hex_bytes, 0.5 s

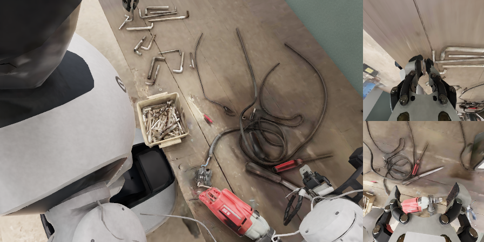R 334 555 30, 44 82 36, 65 -1 -76, 120. L -195 734 746, -7 100 5, 100 7 6, 7. Camera 775, 0 94 33, 100 0 0

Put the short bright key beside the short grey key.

8008008008008008000007F88178C0800800800FFF
